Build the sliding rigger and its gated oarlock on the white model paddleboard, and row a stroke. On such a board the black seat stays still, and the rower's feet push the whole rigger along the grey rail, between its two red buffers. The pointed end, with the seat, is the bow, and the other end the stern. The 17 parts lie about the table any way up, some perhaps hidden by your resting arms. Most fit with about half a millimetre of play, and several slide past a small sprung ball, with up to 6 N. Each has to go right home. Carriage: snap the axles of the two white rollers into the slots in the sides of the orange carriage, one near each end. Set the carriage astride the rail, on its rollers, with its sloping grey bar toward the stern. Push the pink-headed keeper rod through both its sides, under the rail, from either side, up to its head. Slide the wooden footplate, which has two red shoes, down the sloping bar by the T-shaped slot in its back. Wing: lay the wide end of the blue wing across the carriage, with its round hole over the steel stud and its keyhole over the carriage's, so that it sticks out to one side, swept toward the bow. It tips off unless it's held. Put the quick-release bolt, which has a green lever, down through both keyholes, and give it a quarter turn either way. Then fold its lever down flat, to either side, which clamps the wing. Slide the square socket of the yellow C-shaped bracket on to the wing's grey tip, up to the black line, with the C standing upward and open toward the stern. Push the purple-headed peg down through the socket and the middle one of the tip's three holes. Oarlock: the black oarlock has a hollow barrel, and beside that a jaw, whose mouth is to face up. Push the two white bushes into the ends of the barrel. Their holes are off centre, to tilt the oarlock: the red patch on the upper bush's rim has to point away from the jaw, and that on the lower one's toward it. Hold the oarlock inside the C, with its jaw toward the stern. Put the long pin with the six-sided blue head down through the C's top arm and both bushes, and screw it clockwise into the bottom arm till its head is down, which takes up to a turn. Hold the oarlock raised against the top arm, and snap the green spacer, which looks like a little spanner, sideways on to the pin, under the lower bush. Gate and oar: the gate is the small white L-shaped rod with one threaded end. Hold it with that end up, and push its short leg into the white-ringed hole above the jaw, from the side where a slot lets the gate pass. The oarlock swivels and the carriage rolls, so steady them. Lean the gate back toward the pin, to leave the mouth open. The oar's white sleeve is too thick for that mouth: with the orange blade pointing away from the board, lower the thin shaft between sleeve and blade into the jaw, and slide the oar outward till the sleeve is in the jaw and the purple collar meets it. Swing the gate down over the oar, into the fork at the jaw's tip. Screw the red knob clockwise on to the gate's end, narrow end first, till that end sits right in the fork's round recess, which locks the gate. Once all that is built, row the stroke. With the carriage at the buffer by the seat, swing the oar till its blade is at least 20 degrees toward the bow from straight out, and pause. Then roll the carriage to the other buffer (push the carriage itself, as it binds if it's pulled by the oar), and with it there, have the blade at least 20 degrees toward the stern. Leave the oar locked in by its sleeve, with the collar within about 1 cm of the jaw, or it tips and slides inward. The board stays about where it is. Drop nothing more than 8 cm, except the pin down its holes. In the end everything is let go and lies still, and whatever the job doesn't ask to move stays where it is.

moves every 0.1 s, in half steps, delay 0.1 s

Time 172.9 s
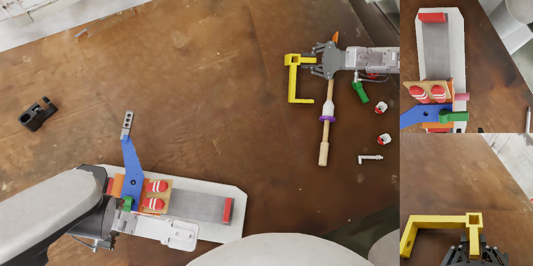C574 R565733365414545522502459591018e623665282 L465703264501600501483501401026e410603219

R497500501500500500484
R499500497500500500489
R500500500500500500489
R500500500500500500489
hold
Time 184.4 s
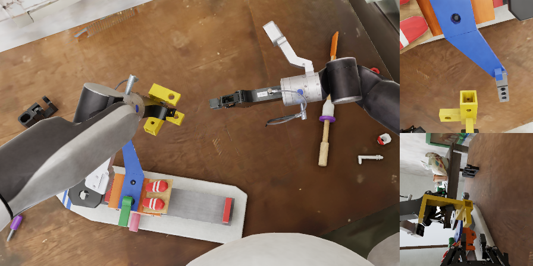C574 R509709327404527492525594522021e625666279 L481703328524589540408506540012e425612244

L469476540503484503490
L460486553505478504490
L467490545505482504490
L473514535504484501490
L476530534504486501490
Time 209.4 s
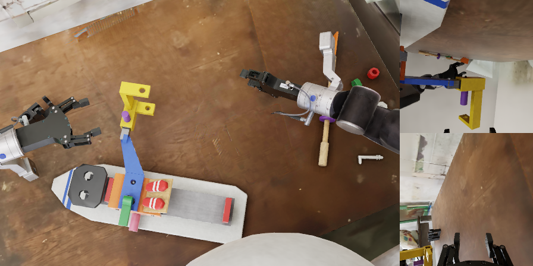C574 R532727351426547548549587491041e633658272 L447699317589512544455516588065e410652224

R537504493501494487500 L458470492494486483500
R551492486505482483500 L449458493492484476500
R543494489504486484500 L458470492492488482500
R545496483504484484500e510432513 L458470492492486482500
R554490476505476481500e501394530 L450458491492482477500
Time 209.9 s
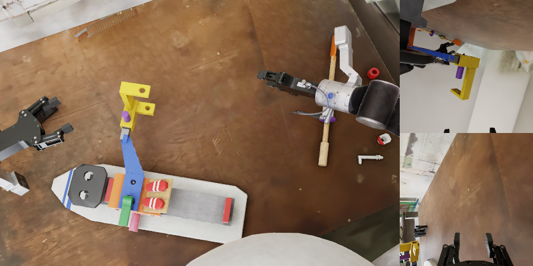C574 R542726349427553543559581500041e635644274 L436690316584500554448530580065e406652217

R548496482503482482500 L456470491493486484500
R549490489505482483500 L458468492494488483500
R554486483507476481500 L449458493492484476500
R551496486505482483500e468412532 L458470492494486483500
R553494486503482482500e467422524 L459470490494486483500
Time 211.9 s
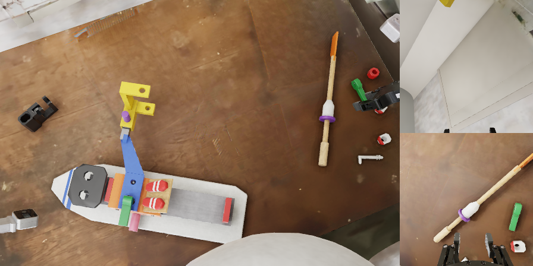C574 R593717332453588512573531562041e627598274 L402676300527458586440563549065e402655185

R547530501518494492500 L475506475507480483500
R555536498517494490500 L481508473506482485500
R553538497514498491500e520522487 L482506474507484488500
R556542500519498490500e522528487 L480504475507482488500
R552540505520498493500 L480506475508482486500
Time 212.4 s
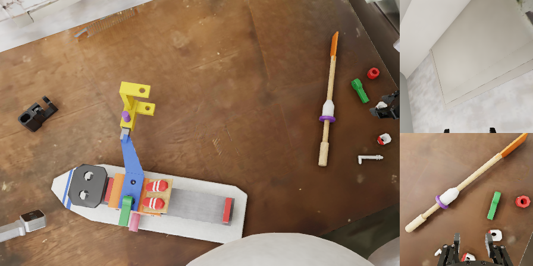C574 R605725333460589523571515569041e630601271 L396677294507450586441567544065e404658180

R555544502518498492500 L476506469511480483500e515526478
R558546499519498490500 L471510465512476481500e520532476
R536530495510498495500 L484510476505484487500
R511512494 L485506479505484487500
R501504498 L471502471512474481500
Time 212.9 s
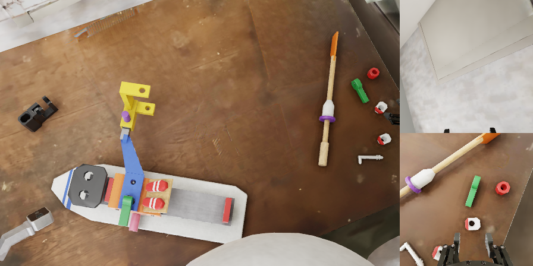C574 R616733334464586535570500571041e633607272 L390679287484444581442572538065e408664176

L471500486512472481500e525540491
L473494504510472480500e527546498
L466484521510470480500
Re506504490 L468478537509470482500
Re506504490 L469466546511470483500
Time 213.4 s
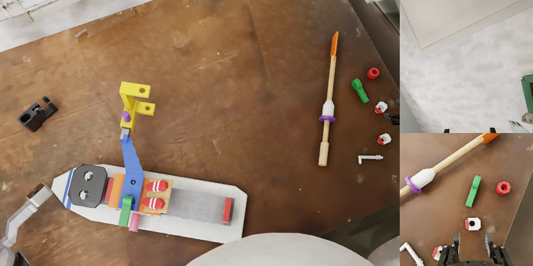C574 R617734333464587535570501572041e633607272 L380678287454443568445579529065e413672178

R499496504 L470464548512470481500e528548559
L468466550511468483500e534546567
L465470544511468483500
L474474544512472481500
L481480542513476479500
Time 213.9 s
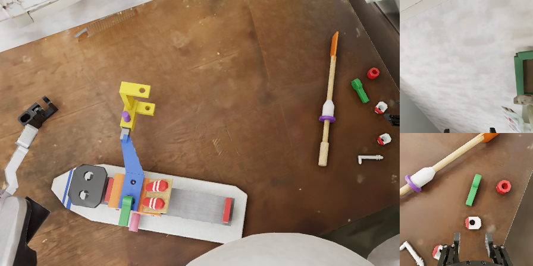C574 R617734333464586535570501572041e633608271 L371672300426449544453586519065e421683195

L500502532513486473500
L515518523515494467500
L525530518516498465500
L528536515516500465500
L529540514516500465500
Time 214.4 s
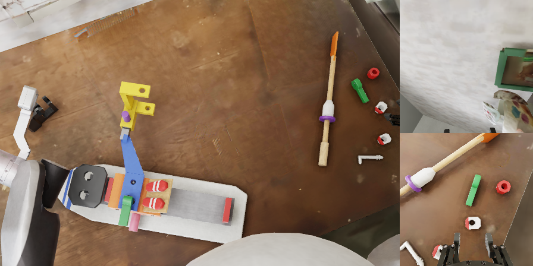C574 R617734333464586535570501572041e633608271 L374676305412466534474593526065e429688207

L529540514517500464500e557530518
Re506504490 L530538516518502464500e557526518
Re506506490 L529540514518500464500
R497500503 L529538514516500465500
L531536514516500465500
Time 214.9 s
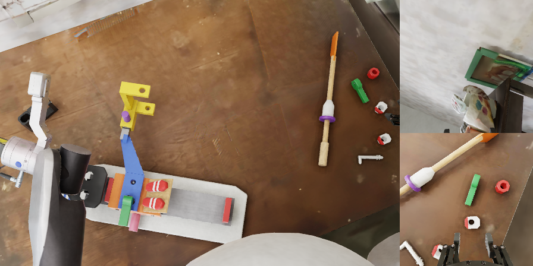C574 R617733333464586535570500571041e634608269 L382688309405493530507591541065e443695212

L527534513515500467500
L523528513513500473500
L518522509511500478500
L510512506507500488500
L509510506506500490500
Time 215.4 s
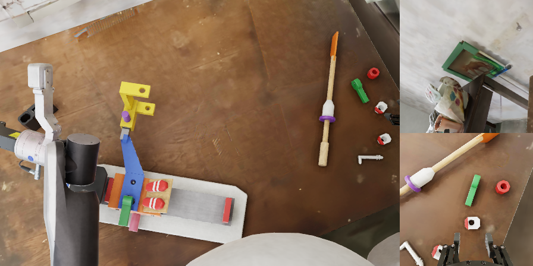C574 R617734333464586535570501572041e634608269 L387694312405511530525583550065e451697215

L509512506506502490500
L509512504504502489500
L507510503504500489500
L507508505506500490500
L507508505506500491500
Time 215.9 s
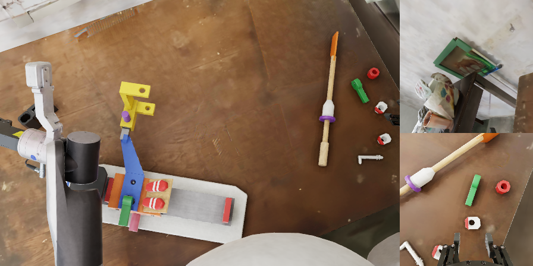C574 R617734333464586535570501572041e634608269 L389698313407519531533578553065e453697216

L507508503504500491500
L506504502502500494500
hold
hold
hold
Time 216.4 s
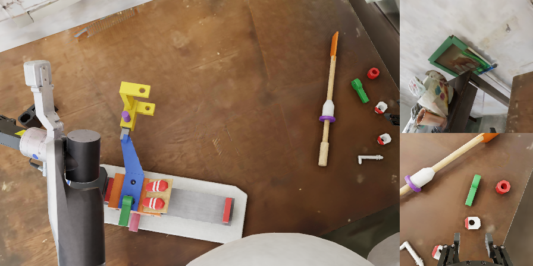C574 R617734333464586535570501572041e634608269 L390699313408522532536576554065e456697217

hold
L510516506508500486500
L523532511514500471500
L531538514516500465500
L530538516517500464500
L530538516517500464500
L528536515516500465500e505500504
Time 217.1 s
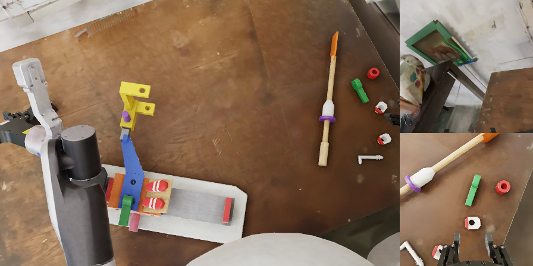C574 R617734333464586535570501572041e634608269 L396708316416542535554557562065e461698218

L529538514516500465500e496500500
L523528513516500470500
L525530514515498467500
L527536513513500467500
L516522508510500480500e485500494
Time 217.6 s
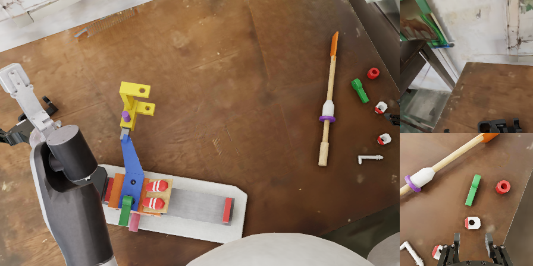C574 R617734333464586535570501572041e634608269 L405719321435562543569525568065e464698219

L512516507508498486500e475500492
L510514508508500486500
L509514510508500484500
L507512505505500487500
Re506504490 L506508502503500493500e475500492
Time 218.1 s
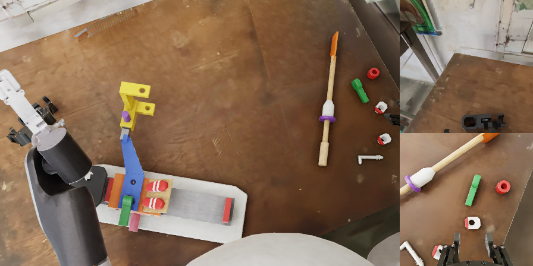C574 R617734333464586535570501572041e634608269 L408723322443567547571512569065e462698218

Re506504490 L507508503503500493500e466498489
R496498505 L499504504503500497500
L502504507505500493500
L506508507504500491500
L505508504504500491500e473498492
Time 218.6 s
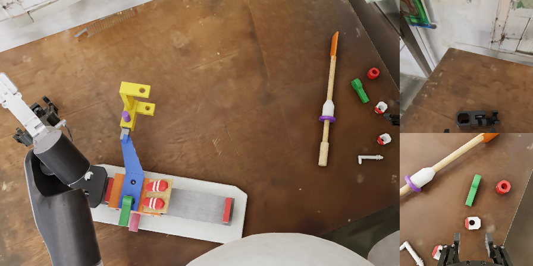C574 R617734333464586535570501572041e635609268 L410726323449570549572503570065e458698216

L505504504504500495500e463496490
L490496498
L497496501
L499496504
L497496503
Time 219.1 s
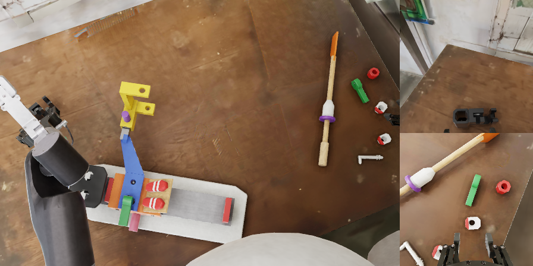C574 R617734333464586535570501572041e635609268 L411727323450571550572501570065e454697215

L497496503
L497496501
L497496501
L497496501
L497496501
L499496502
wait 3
R496508505
R491516512500496500500
R489522513500494500500
R489522511
R491518507500498500500
R493514506
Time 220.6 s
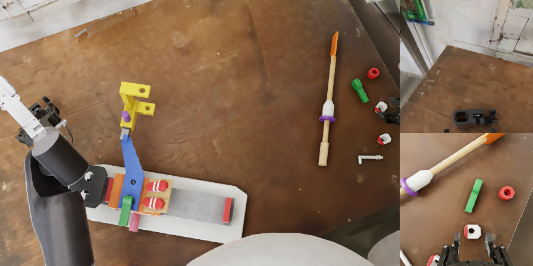C574 R614738336463586534568500574041e636614270 L411726324450571550572501570065e454697215

R496514505
R497514503
R497510501
R497510501
R497512503
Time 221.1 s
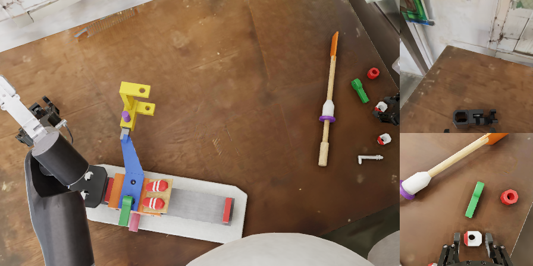C574 R613741337463586534567500574041e636617271 L411726324450571550572501570065e454697215

R497512501
R500506500500498500460
R503502499500498500460
R501502498500500500472
R501502498500500500473
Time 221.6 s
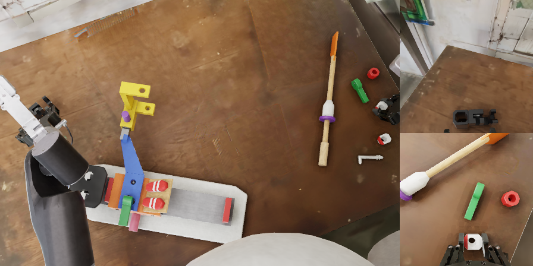C574 R613742338462586534567500574027e636618272 L411726324450571550572501570065e454697215

R500502496500500500473
R500502496
R500502496
R501502496
R501502496
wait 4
R501486496
R501472496
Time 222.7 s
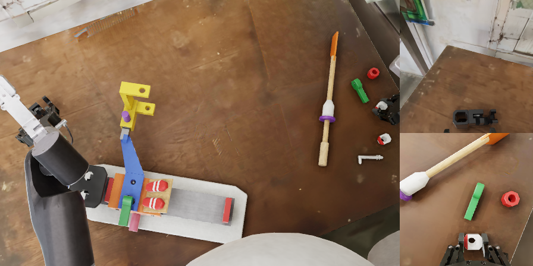C574 R613741338462586534567500574027e636617271 L411726324450571550572501570065e454697215

R492460499
R480454501
R456464498
R436476492502498501490
R437482490
